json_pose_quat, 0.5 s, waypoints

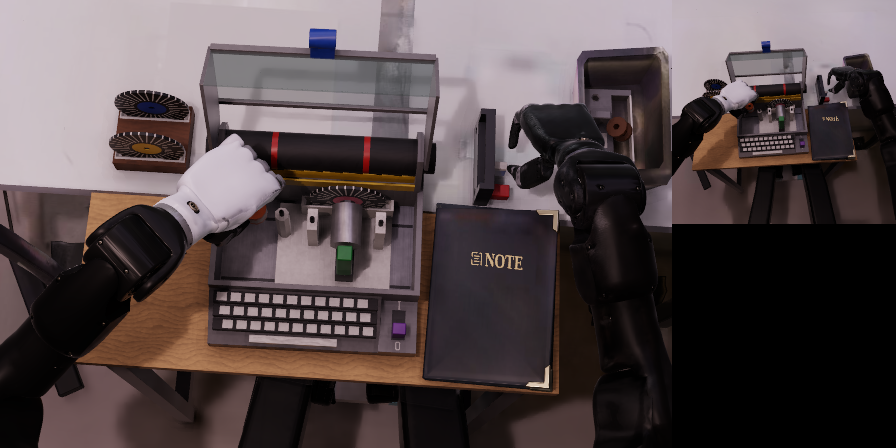R 596 -248 66, -1 53 -85, 99 -8 -6, 23, tips -28 92 160, -33 138 175, -34 100 113, -51 109 108, -69 116 101. L 512 60 136, 2 -1 -100, 70 -72 2, 25, tips -11 109 152, -9 163 147, 8 124 97, 22 122 94, 44 125 93. Camera 157 -28 1267, 28 -1 -96, -2 -100 0
{"right": {"position": [0.596, -0.248, 0.066], "rotation": [0.208, -0.712, -0.645, -0.183], "gripper": 0.023, "thumb": [-0.028, 0.092, 0.160], "index": [-0.033, 0.138, 0.175], "middle": [-0.034, 0.100, 0.113], "ring": [-0.051, 0.109, 0.108], "little": [-0.069, 0.116, 0.101]}, "left": {"position": [0.512, 0.060, 0.136], "rotation": [0.007, 0.927, 0.375, 0.006], "gripper": 0.025, "thumb": [-0.011, 0.109, 0.152], "index": [-0.009, 0.163, 0.147], "middle": [0.008, 0.124, 0.097], "ring": [0.022, 0.122, 0.094], "little": [0.044, 0.125, 0.093]}}

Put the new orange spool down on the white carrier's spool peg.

{"right": {"position": [0.595, -0.249, 0.065], "rotation": [0.204, -0.711, -0.647, -0.184], "gripper": 0.021, "thumb": [-0.028, 0.091, 0.161], "index": [-0.033, 0.139, 0.175]}, "left": {"position": [0.518, 0.040, 0.130], "rotation": [0.001, 0.938, 0.346, -0.002], "gripper": 0.009}}
